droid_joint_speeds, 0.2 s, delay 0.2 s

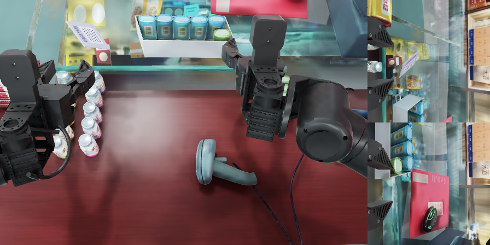R joints -54 -48 59 -117 -98 23 -70, 585 -154 207, 82 -2 -57, -2 -100 0, 55. L joints 95 106 85 -136 107 8 63, 518 209 230, 82 0 -57, 0 -100 0, 56. Camera 149 2 868, 37 -3 -93, -1 -100 2

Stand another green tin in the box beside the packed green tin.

[0.28, -0.44, -0.04, -0.37, 0.06, -0.24, 0.06, 0.48, 0.00, 0.00, 0.00, 0.00, 0.00, 0.00, 0.00, 0.48]
